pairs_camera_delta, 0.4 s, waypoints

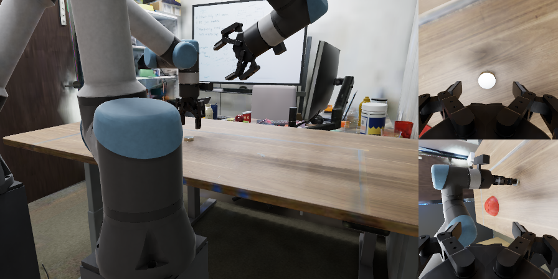R 38 -218 835, -69 31 66, 36 93 -5, 85. L -73 -53 1100, 0 97 26, 68 19 -71, 85. Camera 287, 0 -97 -25

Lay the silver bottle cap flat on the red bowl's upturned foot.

R: position x=+0 y=+0 z=+0 grip=+1 | L: position x=-1 y=+3 z=+0 rotation rx=-0.2 ry=+0.0 rz=+0.1 grip=+1
